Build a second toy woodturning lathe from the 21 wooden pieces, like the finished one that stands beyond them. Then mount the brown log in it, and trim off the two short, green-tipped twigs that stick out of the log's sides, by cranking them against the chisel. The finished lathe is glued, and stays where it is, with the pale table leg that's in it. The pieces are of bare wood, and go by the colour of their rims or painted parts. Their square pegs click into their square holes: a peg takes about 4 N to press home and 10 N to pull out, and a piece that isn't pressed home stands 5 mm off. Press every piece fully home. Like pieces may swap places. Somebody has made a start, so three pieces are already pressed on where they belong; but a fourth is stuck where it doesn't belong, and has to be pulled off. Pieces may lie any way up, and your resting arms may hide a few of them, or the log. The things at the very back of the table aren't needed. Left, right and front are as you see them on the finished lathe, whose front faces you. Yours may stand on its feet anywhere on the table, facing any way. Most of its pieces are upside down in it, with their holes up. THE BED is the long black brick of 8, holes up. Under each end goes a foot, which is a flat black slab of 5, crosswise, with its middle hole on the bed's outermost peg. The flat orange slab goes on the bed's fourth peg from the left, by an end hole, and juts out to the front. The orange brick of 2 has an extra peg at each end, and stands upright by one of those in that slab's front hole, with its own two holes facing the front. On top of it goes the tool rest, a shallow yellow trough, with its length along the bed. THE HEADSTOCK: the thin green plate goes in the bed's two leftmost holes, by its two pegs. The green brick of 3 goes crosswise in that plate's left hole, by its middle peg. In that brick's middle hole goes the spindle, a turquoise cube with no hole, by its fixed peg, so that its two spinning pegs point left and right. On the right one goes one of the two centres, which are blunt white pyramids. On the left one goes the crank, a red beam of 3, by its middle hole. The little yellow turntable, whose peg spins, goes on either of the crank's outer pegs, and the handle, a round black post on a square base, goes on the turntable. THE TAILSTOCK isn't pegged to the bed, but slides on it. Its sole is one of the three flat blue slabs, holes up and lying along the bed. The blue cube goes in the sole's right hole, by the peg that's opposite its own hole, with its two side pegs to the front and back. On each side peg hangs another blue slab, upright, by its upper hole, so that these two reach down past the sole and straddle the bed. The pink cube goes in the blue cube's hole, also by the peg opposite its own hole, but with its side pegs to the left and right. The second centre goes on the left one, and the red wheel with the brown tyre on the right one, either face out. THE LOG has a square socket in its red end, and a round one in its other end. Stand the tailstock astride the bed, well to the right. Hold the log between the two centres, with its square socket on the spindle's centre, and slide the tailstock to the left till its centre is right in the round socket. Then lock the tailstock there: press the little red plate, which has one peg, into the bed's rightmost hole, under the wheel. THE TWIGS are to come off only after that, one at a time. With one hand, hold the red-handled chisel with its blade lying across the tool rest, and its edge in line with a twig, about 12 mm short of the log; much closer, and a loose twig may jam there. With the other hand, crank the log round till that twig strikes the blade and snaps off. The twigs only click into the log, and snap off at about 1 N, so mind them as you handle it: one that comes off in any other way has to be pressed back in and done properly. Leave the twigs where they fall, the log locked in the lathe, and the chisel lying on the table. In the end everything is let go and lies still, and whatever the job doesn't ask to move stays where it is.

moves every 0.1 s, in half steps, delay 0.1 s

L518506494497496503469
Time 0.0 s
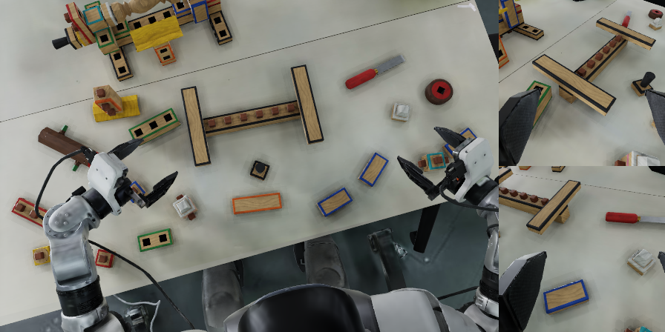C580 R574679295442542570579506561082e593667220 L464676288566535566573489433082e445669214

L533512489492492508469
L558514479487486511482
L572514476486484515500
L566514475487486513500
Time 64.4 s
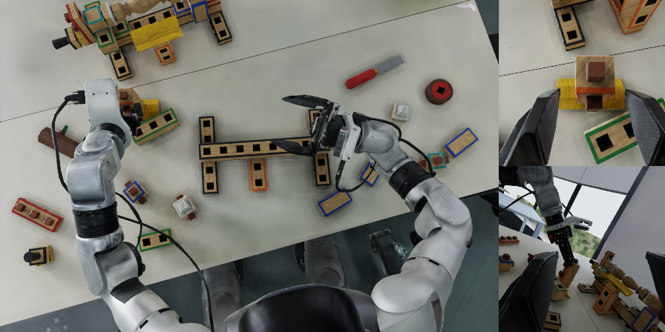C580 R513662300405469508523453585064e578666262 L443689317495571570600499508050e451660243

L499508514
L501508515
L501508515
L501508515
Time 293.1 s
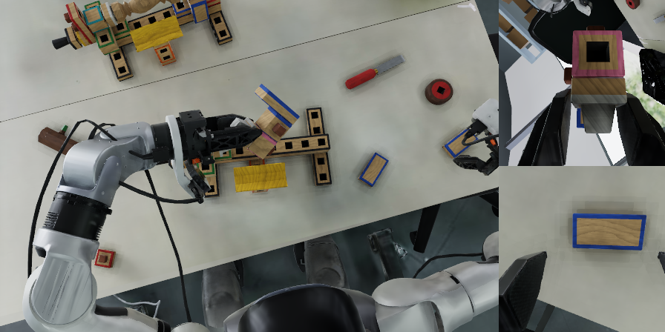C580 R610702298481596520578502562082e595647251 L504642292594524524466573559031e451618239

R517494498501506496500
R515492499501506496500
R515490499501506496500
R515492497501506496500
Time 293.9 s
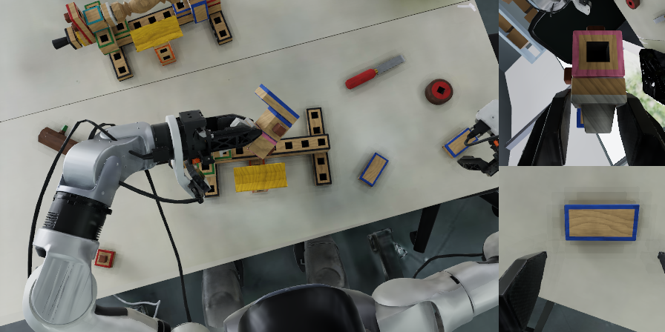C580 R612701298484597521580500561082e595647251 L504642292594524524466573559031e451618239

hold
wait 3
R498508501
R497516505
R495522505
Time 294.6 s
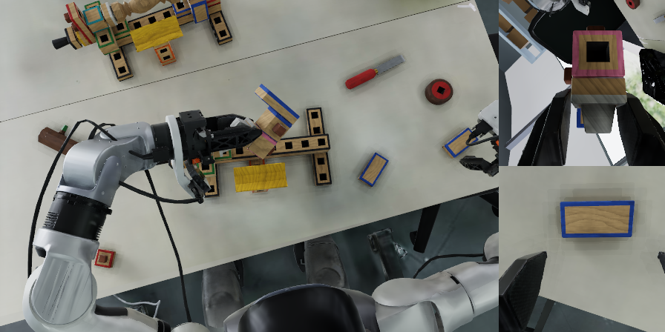C580 R612702298484596522580500560082e594647251 L504642292594524524466573559031e451618239

R497524503
R500526502
R500528502
R500518500
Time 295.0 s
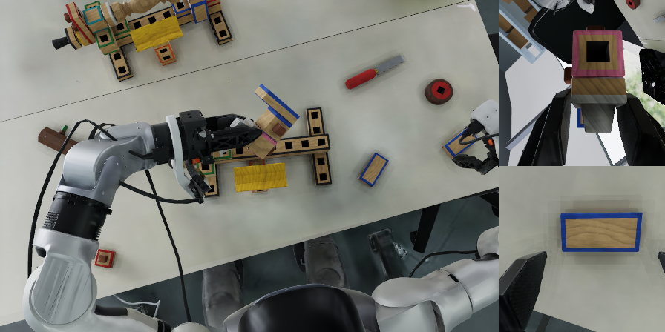C580 R611705299483596522580500560082e594649252 L504642292594524524466573559031e451618239

R502516500
R500516502
R500518502
R500518500
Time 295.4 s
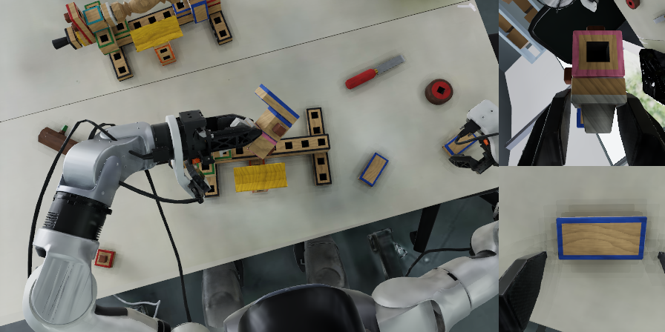C580 R611708300484596522580500560082e593651253 L504642292594524524466573559031e451618239

R498518501
R498516500
R500514500
R500510500498496500460
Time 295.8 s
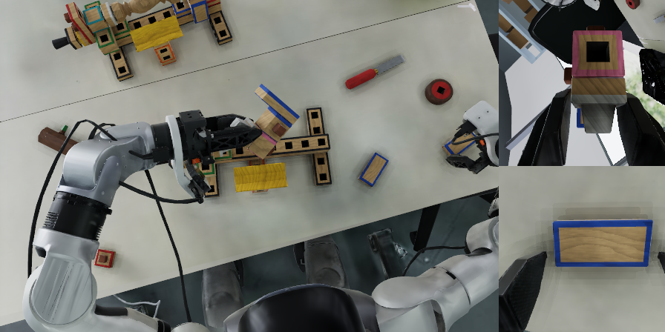C580 R611710301484596522580500560082e592652254 L504642292594524524466573559031e451618239

R500506498498496500460
R501504496499498498460
R497504495496498499460
R499504496496500499460
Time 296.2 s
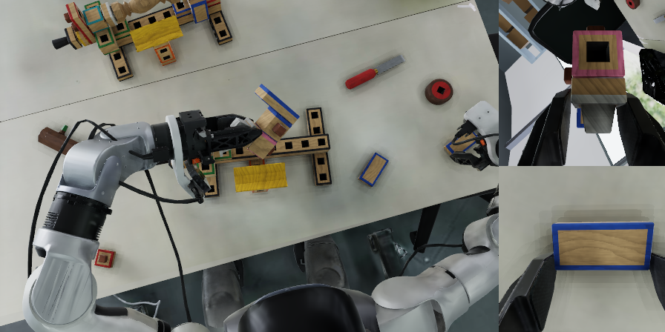C580 R612710300485596522580499560063e591653255 L504642292594524524466573559031e451618239

R499506498498498500460
R499504498
R499504498
R499504496
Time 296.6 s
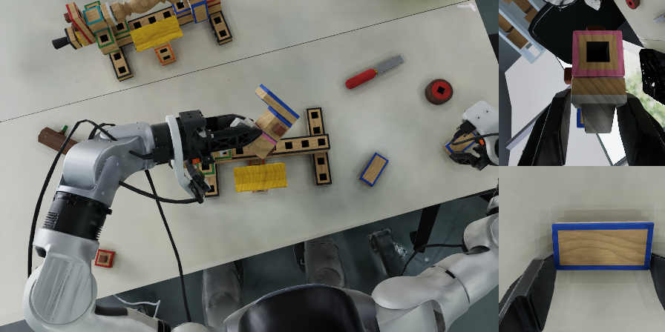C580 R611710301484596522580499561063e591653255 L504642292594524524466573559031e451618239

R501504494
R501504496
R501504496
R501504496
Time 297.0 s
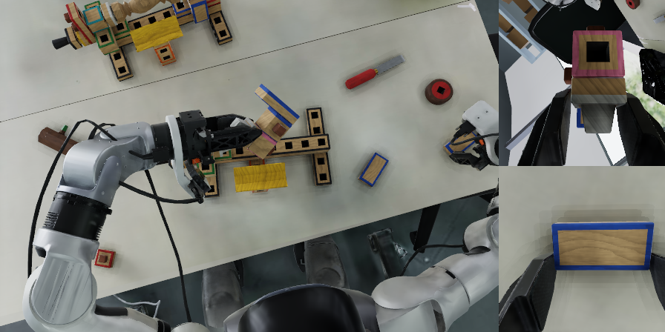C580 R611710301484596522579499561063e592653255 L504642292594524524466573559031e451618240

R499504498
R500494500 L506514501496496501490
R500484502500500500490 L511530505493490502490
R489456504501498504490 L517552506485484501490
R479430511504496507490 L519568509481478502490
R475436519508498508490 L513550507485482501490
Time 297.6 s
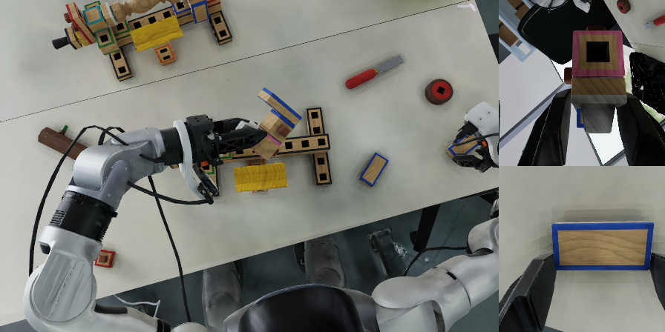C580 R611707299485597520580500561063e592651254 L507649292592527528461576552031e451619240

R456444522507496514490 L511540507487484501490
R441444523508494518490 L511540507485484503490
R434436527509492521490 L513548507483484502490
R429436528509490523490 L515546506481486502490
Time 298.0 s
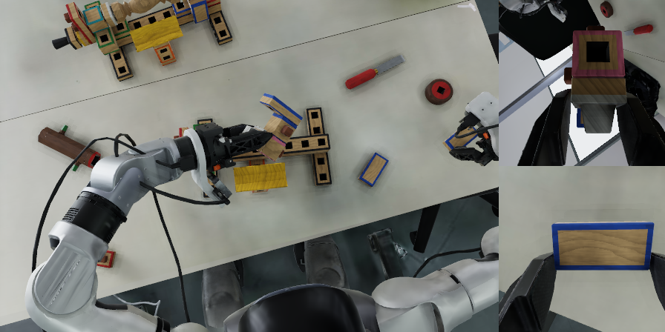C580 R603698301476595520578506563063e594646252 L509658293588532535455580540031e451622241

R426438527508488525490 L513544505481486502490
R428438524509488523490 L513540505481488502490
R427438522509488523490 L513538505481488502490
R425438521509488523490 L513536505481488502490
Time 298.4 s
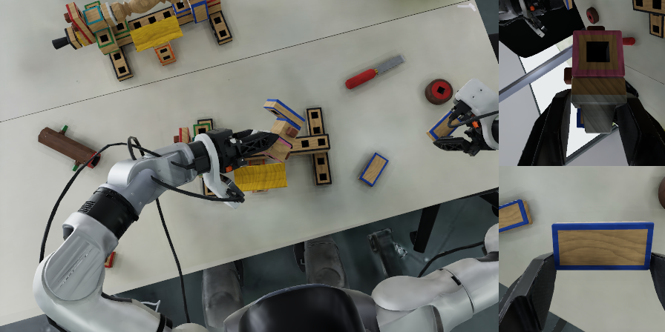C580 R592691304465591520573514567063e594643253 L511665294585537537451583529031e452623244

R425440519509488523490 L511532505481488502490
R426440517509486523490e494476509 L512530503481490502490
R423440514509484523490e493476511 L512530503481490504490
R424450508505484522490 L511528505481492504490
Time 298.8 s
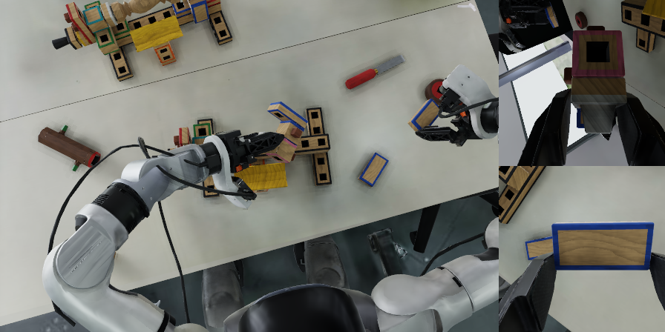C580 R578681307451585519564521574063e593641255 L514671295582544538448584515031e454625247

R425456503504484519490 L513524507481492502490
R421448504506482520490 L513522505481492502490
R421448504507482520490 L514520503481492502490
R418448501507482520490 L516514504481494502490
